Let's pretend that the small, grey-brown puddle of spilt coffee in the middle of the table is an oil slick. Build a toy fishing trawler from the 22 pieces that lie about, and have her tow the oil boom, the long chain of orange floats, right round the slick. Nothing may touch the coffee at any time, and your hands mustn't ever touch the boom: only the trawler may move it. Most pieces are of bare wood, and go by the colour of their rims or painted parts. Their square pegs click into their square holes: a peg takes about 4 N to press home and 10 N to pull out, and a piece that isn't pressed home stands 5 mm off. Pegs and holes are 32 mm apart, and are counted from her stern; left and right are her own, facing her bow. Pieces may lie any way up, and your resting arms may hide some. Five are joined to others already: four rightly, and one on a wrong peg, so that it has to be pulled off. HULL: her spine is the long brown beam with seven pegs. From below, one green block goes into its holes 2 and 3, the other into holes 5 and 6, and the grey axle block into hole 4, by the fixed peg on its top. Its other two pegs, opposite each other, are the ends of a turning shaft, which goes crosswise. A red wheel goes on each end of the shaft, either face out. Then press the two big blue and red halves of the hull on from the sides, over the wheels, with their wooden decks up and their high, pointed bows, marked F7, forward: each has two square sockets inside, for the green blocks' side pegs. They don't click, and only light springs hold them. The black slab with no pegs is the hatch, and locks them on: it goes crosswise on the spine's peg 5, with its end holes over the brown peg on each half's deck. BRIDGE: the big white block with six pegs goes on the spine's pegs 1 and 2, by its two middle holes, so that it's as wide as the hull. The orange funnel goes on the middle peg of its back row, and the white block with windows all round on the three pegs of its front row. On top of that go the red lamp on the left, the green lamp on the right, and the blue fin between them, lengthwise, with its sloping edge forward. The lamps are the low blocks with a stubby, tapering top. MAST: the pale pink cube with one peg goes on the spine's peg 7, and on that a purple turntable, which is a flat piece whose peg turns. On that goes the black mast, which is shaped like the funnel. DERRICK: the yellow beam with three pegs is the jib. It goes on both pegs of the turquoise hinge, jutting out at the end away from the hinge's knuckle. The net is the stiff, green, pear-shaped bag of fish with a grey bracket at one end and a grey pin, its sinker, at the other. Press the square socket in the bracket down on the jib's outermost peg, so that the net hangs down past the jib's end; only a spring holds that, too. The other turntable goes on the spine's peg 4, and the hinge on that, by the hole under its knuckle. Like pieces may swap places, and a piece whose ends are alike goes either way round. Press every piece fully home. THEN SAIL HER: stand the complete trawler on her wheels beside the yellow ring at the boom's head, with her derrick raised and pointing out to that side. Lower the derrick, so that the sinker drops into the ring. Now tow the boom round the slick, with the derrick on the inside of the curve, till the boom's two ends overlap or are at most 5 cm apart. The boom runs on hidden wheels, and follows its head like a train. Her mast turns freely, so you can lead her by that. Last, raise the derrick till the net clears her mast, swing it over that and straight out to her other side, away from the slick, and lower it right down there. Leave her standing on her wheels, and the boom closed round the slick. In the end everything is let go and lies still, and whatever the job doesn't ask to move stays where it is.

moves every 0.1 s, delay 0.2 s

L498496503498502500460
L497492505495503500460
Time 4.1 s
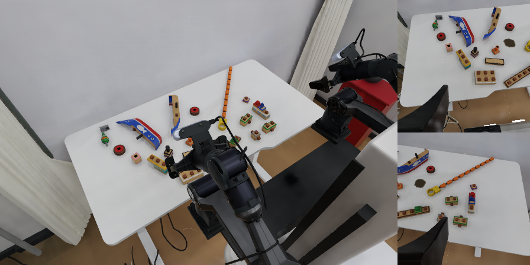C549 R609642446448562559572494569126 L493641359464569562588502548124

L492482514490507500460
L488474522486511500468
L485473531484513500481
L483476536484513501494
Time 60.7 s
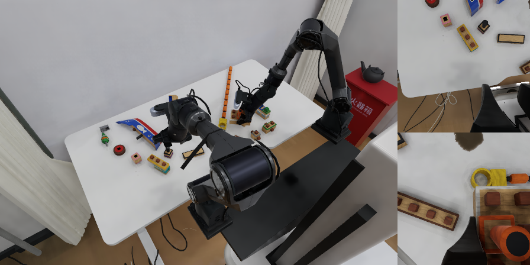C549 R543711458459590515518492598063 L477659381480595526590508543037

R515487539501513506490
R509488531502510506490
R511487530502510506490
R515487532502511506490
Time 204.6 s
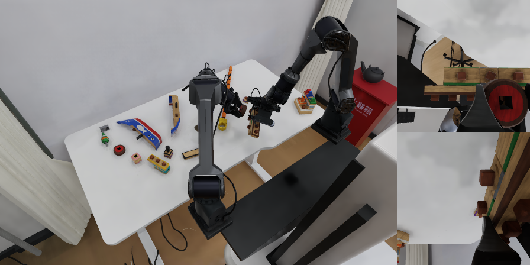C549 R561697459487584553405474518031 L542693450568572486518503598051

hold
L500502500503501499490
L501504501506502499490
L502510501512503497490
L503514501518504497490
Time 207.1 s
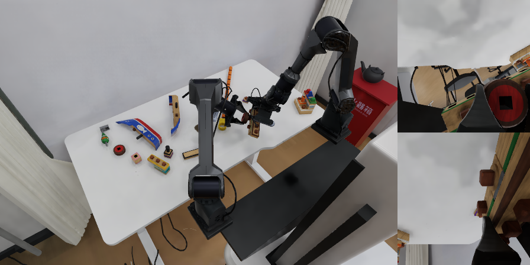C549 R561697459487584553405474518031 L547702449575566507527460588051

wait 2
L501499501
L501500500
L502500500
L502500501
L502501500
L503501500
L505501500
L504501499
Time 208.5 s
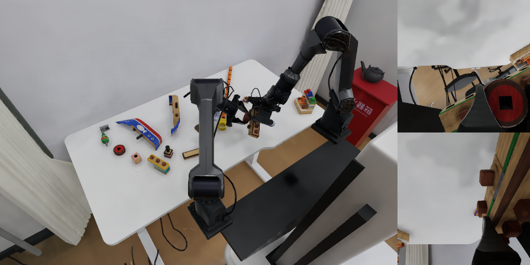C549 R561697459487584553405474518031 L548702450575566507528459587051

L507502498
L506502498
R497499500500500501490 L507502496
R494497501500500503490 L509501495499501499490
R491496501500500504490 L510501493498502499490
R491496500500500504490 L509501494498502499490
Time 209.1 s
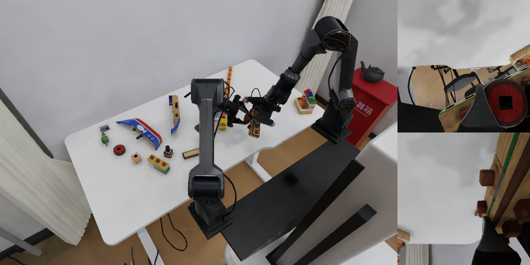C549 R561697459487584553405474518031 L549702449575566508527459587051

R492496500500500503490 L509501494498502499490
R492496501500500503490 L509501494498502499490
R491496501500500503490 L509501494498502499490
R491496500500500503490 L509501494499502499490
R491496500500500503490 L509501494499502499490
R492496501500500503490 L508501494
R492497500500500503490 L506500495
R494497500 L505500495
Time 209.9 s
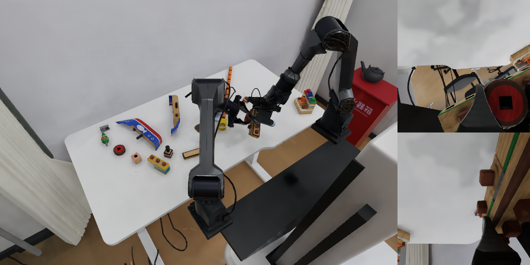C549 R561697459487584553405474518031 L550703449574566508527459587051

R494497500 L505500495
R494498500 L504500496
R494498500 L504500496
R494498500 L504500496
R495498500 L504500496
R495498500 L504500496
R495498500 L504500496
R495498500 L504500496
R495498500 L504500496
R495498500 L504500496
R495498500 L504500496
R498499500 L501500498
R500501500500500500490 L499500500500500500490
R503502500 L497500502
R503502500 L497500502
R502501500 L497500502500500500522
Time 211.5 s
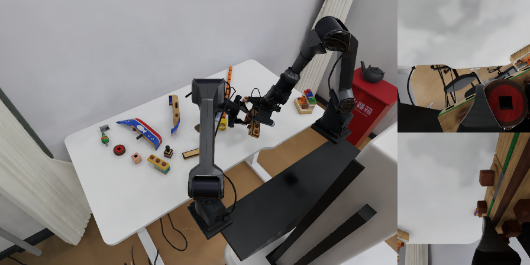C549 R561697459487584553405474518031 L550703449574566508527459587051

R503501500 L498500501500500500522
R503501500 L498500501500500500518
R507504499500499496490 L493500505
R507504498500498496490 L493500505
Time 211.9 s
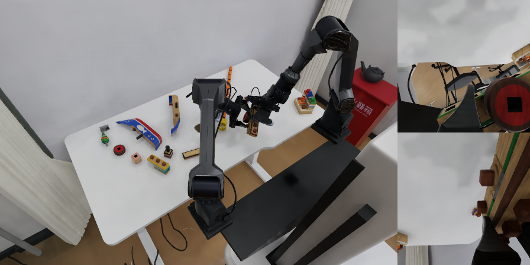C549 R560696459485583553406471519031 L551702448575566507528460587069

R507504499500498496490 L493500505
R506504499500499496490 L493500504
R506504499500499497490 L494500504
R505503499 L494500504
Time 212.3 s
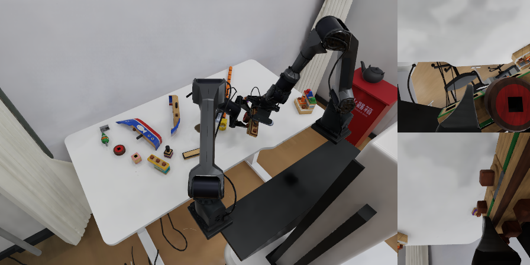C549 R560696459485583553406471519031 L551702448575566506527460588071

R505503499 L494501505
R505503499 L494500505
R505503499 L495501504
R504503499 L496501504
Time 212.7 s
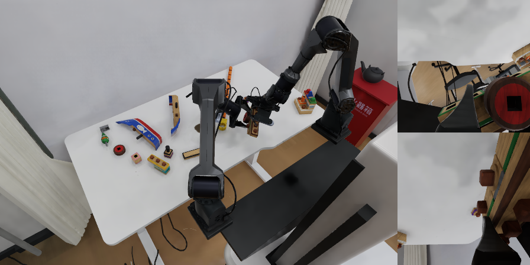C549 R560696459485583553406472518031 L551702448575566506528461588071

R504502500 L497500504
R504502500 L497500503
R502501500 L498500503
hold
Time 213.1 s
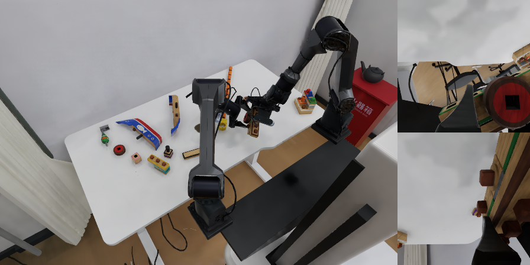C549 R560697459486584553405473517031 L551702448575566506528460587071

L502500498
R499499501 L504500497
L504500497
R499499501 L503500497
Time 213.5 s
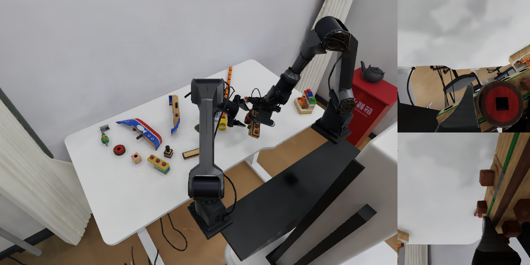C549 R561697459486584553405474517031 L549703450574566508526460588071

L503500497
L502500498
L502500498
hold
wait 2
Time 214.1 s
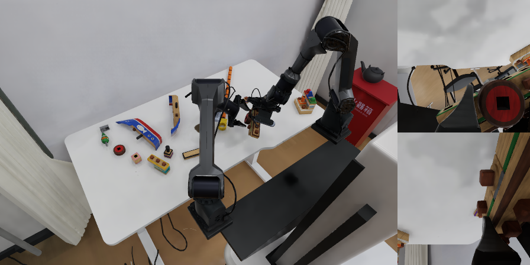C549 R561697459486584553405474517031 L550703450574566508527460587071

hold
L491498501
L483495502
L477482504
L474470506
L477465507501500501500
L472467509502500503500
L466471510502500505500
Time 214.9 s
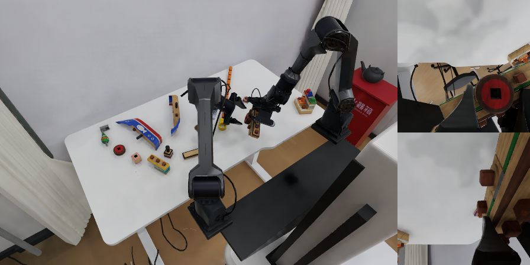C549 R561697459486584553405474517031 L544698450575566507527460588071

L460473511502499507500
L455485511502499508500
L453497511502498508500
L452506510502498508500
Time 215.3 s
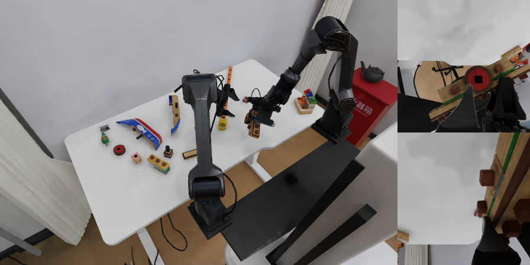C549 R561697459486584553405474517031 L536690453572569509528460587071

L464506507501499507500
R500500501500502500490 L464510506500499507500
R500501501499504500490 L462514504499499507500
R501501501499505500490 L455516505500499508500
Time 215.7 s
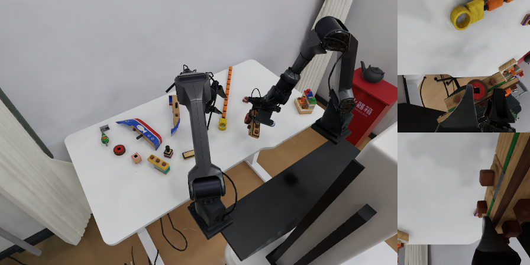C549 R561697459486584553405473518031 L522689456565575513530459586071

R501502500499504500490 L463514503500499506500
R502503500499507500490 L462513502500499507491
R502504500498510501490 L460514502499499507491
R502505499498513501490 L454515502500499508500
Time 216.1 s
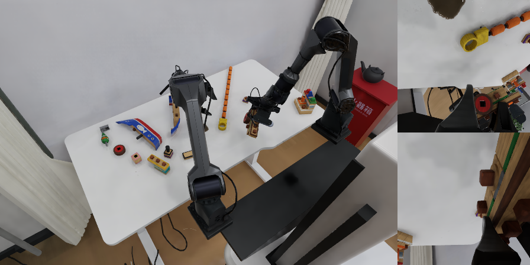C549 R561697458488584552406473522031 L511693457560579514531461587070

R502504499498510501490 L462512501499499507500
R502504499498511501490 L462512499499499507500
R502505498497513501490 L459513498499499508500
R502506498497515501490 L454514497499498508500
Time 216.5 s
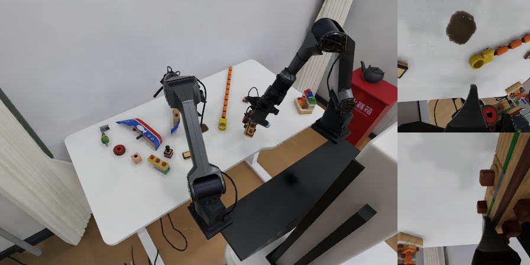C549 R561698458493585552410473533031 L499697458554583514532464587063

R503505498497512501490 L462512497499499507500
R503505498497512501490 L461512496499499507500
R503506497497513501490 L458512495499499507500
R502507497497515501490 L453513494499499508500
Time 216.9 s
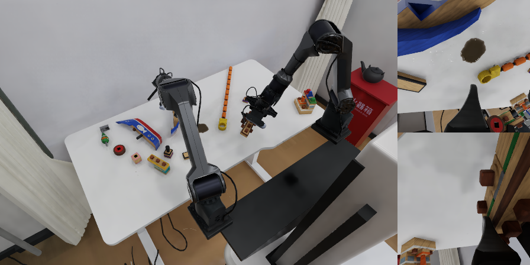C549 R561700457499587550415473545031 L488700457548587515533467588063

R502505498497512501490 L462511495499499507500
R502505497497513501490 L461511493498499507500
R502506496497514501490 L458511491498499507500
R502507494496515501490 L454512490498499508500
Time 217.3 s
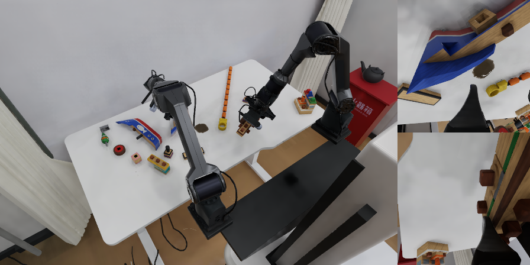C549 R561701456504588547421473556031 L477703456542589515534469589063

R502505495497512501490 L463510491498499507500
R501505495497512501490 L461510489498498507500
R501506494496514501490 L458510488498498507500
R500507492496515501490 L454511487497498508500
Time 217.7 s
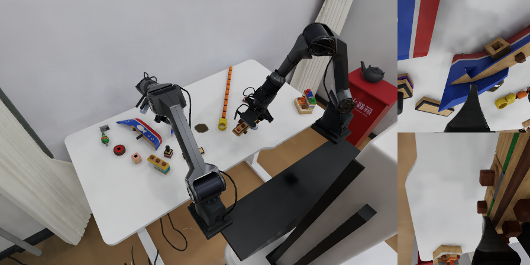C549 R561703454510590543431475568031 L465707453535593514535473590063

R501506494496512501490 L462509489498499507500
R500506493496512501490 L461509486497499507500
R499506492496513501490 L459509484497498507500
R498506490495515501490 L455510482497498508500
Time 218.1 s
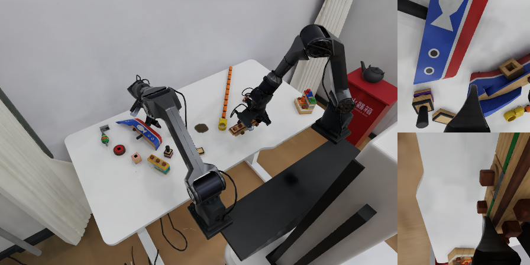C549 R561705451514591538441477577031 L454709450529595513534477591063

R499505493496512501490 L463508485497499507500
R499505492496512501490 L462508483497499507500
R498506491496513501490 L459508481497498507500
R497507489495515501490 L456508478496498508500
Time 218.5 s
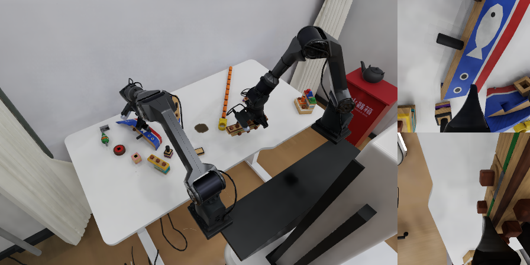C549 R561706448518593532451480585031 L444711446523597511534481592063

R498505491496512501490 L464507482497498506500
R497505490496512501490 L463507480496498506500
R496505489495513501490 L461507477496498507500
R495506487494515501490 L458507475495498508500
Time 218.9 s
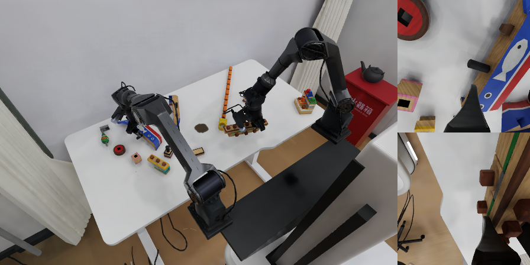C549 R560708445521594525462484591031 L433714441516598509534486593063

R496505490495512501490 L465506479496498507500
R495505489495513501490 L464505477496498507500
R493505486494515501490 L462505474496498507500
R492505485494515501490 L461505474496498507500
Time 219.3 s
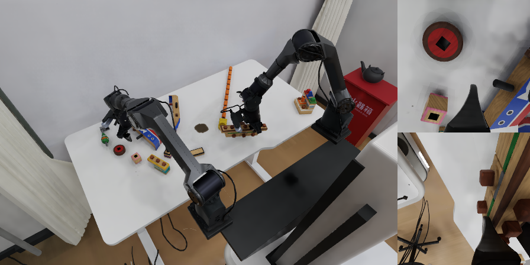C549 R558710441524596517476489596031 L422716434510599505532492594063

R489506481492518501490 L463505474496498507500
R486506478491520501490 L464505474496497507500
R483506475489522501490 L475503481497498505500
R481505473488523501490 L483502489498499503500
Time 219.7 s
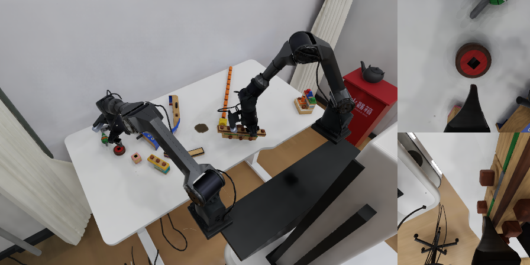C549 R555711435525597506492496600031 L413717428504600502531497595063

R479504473488523501490 L489501494
R477503473488523501490 L493501497
R475501473487522501490 L494501496
R473500473487522502490 L494501496
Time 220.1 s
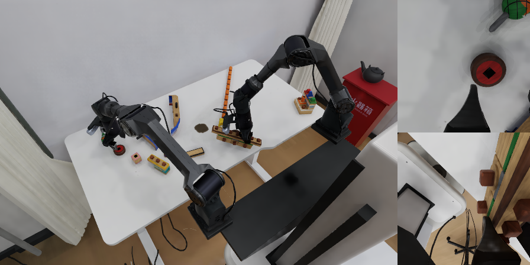C549 R549713426524596488517509598031 L408718425502600501529499596063

R471498474486522502490 L495500496
R470497474486522502490 L497500497
R468495475486521502490 L498500498
R466493476486521502490 L498500499
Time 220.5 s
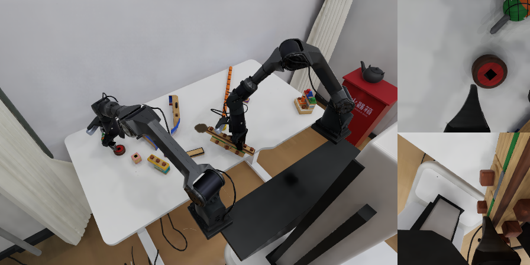C549 R541714416517593469539523589031 L408718424501600500530500595063

R465492478485520502490
R467491482486519502490
R475493487489514501490
R478493490491512501490
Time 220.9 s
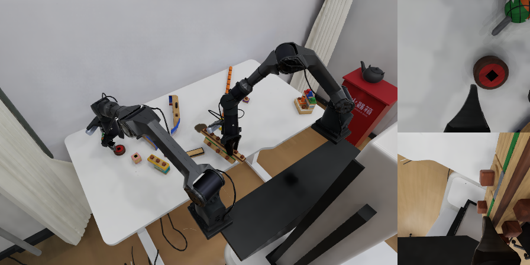C549 R531712407507587452557536574031 L407718424501600500530500596063

R481493492492510501490
R482493494493509501490
R485494496494508501490
R487495497495507501490
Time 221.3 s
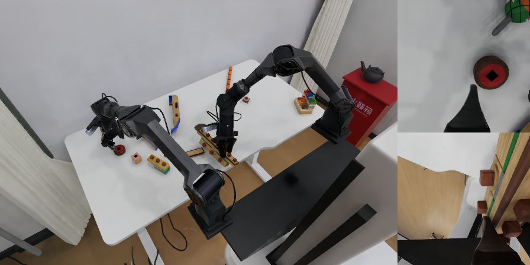C549 R524710403500582443565543562031 L407718424501600500530500596063

R490496499496505501490
R490496499497505501490
R490495499497505501490
R489495499496505501490
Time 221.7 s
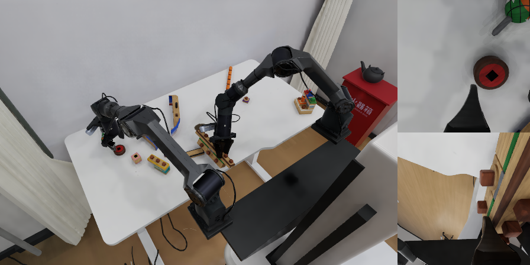C549 R521710401496579439569546556031 L407718424501600500530500596063

R490495499497505501490
R493496500498503501490
R495497501
R496498502
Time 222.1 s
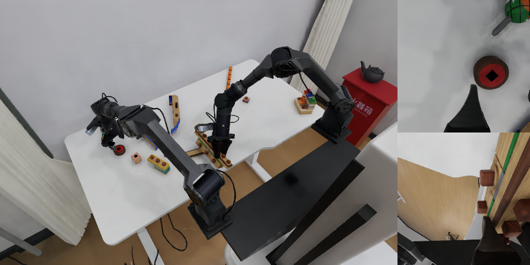C549 R519709400494578437571548552031 L407718424501600500530500596063

R497498502
R497498502
R497498502
R498498502
R498499501
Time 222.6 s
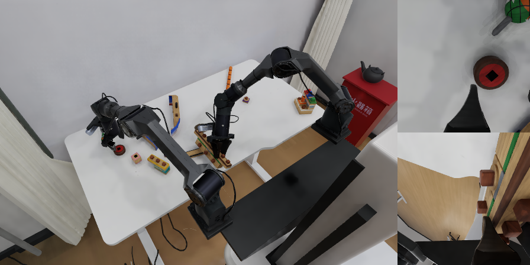C549 R518709400493577437571548551031 L407718424501600500530500596063

R499499500
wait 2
L500502500500503500500
L499505500500505501500
L498511499500511501500
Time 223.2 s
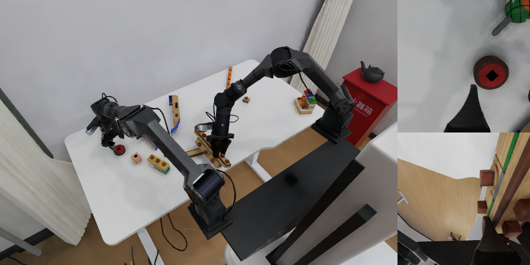C549 R517708401492577437571549550031 L407718424501600500530500595063

L497516499500516502500
L496519500500515502500
L495518501501512502500
L495515502501508502500
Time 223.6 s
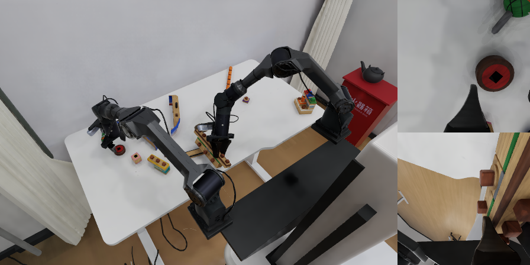C549 R517708401492577437571549550031 L408721423502600499541501591063

L495511502501506502500
L495507503501504502500
L495506503502502502500
L496507503
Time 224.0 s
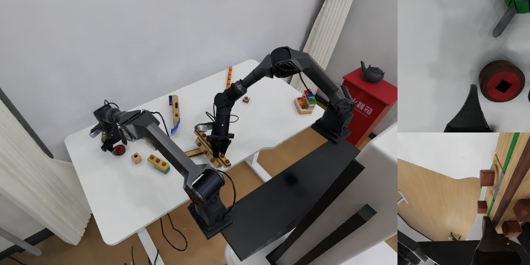C549 R517708401492577437571549550031 L408726422502600498549501587063

L496508503
L497509502
L497506502
L496502503
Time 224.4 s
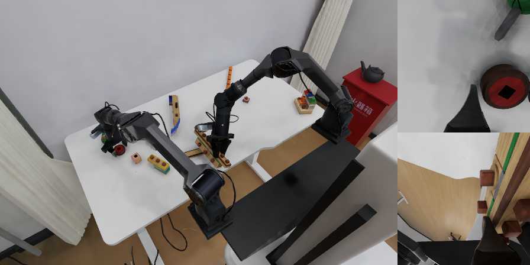C549 R517708401492577437571549550031 L407728422501600498551501586063

L497500503
L497500503
L497500503501500502460
L497500503501500502460
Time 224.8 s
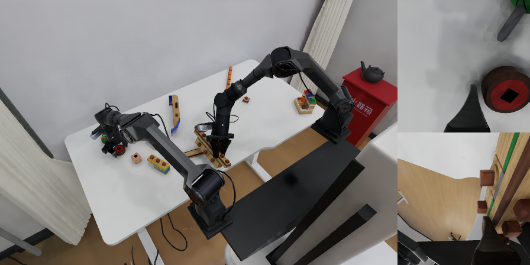C549 R517708401492577437571549550031 L407730422501600498551501586063

L498500502501500501460
L498500501501500501460
L499500501500500501460
hold
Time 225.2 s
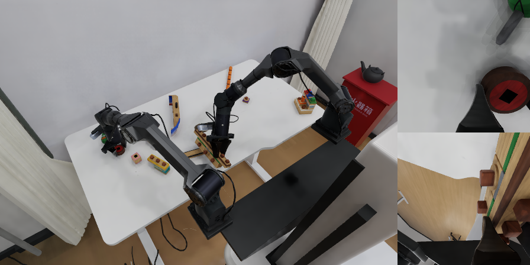C549 R517708401492577437571549550031 L407730423500600499551501586051

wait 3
L499491499
L500482499
L499464500501500501490
L499447502503500502490
L499433503505500505490
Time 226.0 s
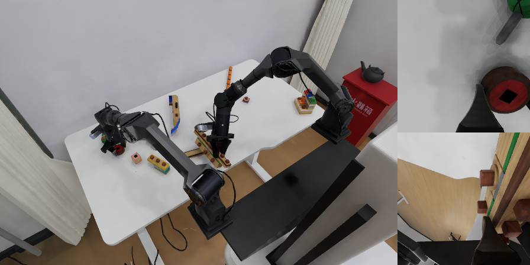C549 R517708401492577437571549550031 L407728423499600499551501586051

L501427502507500506490
L518437496507500501490
L534448490508500496490
L544474487506500489490
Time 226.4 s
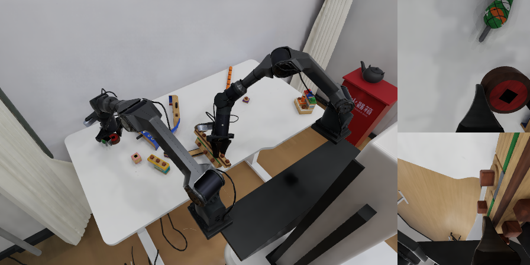C549 R517708401492577437571549550031 L406708424494600504551500586051

L546495489504500485490
L545508490503500483490
L533507493502500488490
L533505494502500487490
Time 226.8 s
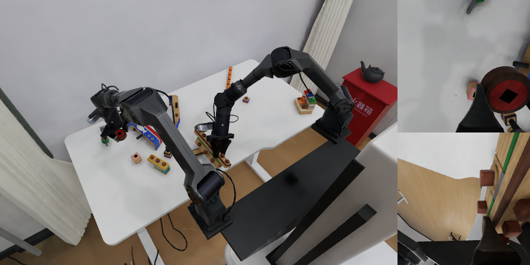C549 R517708401492577437571549550031 L418700419503600509551490586051

L536505494502500486490
L542507492502499484490
L546507491503499482490
L548505490503498481490
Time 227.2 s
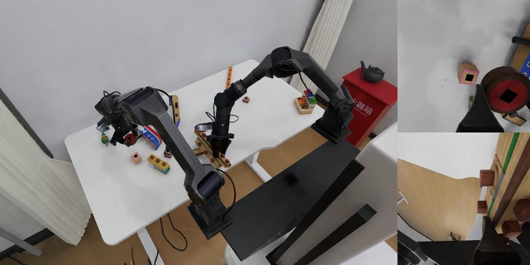C549 R517708401492577437571549550031 L429703417517598510549483586051

L547503491503498482490
L549500491503497481490
L550498491503497481490
L549497491503496481490
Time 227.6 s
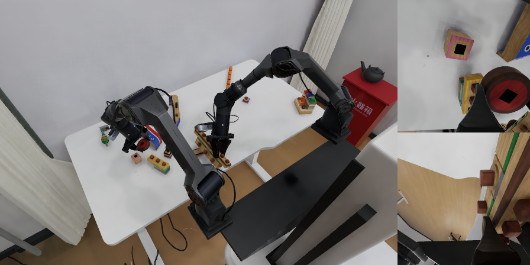C549 R517708401492577437571549550031 L442707413533593513543473586051

L549495491504495481490
L550492492504495480490
L547491493504495481490
L547488494505493481490
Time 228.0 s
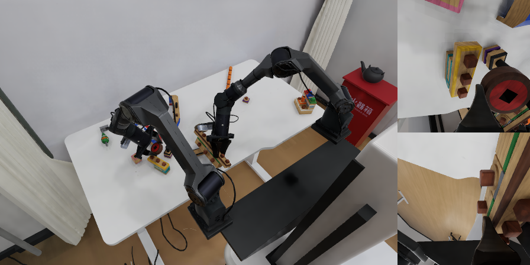C549 R517708401492577437571549550031 L456708410549586517533464587051

L549486494505492481490
L544486495505492483490
L544484495505491482490
L545482495505490482490
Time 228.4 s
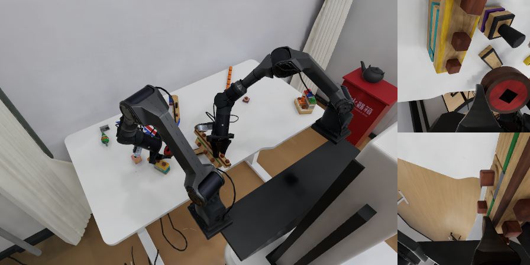C549 R517708401492577437571549550031 L470707407561576524519457588051

L540482497505490484490
L540481497505488484490
L540481497505487483490
L533482499504488486490
